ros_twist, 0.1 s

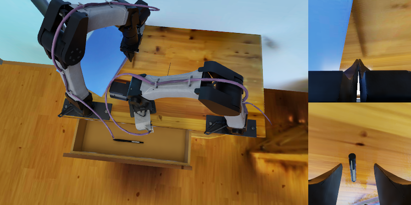R 75 82 13, 1 1 -100, -28 96 0, 52. L 256 153 36, -1 1 -100, -14 -99 -1, 0. Camera -136 1 768, 26 3 -97, 12 -99 0

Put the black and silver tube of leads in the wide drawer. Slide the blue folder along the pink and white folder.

right_twist: {linear: {x: 0.009, y: -0.008, z: 0.000}, angular: {x: 0.00, y: 0.00, z: 0.00}}
right_gripper: {position: 0.010}
left_twist: {linear: {x: 0.007, y: 0.032, z: 0.001}, angular: {x: 0.01, y: -0.04, z: 0.11}}
left_gripper: {position: 0.000}
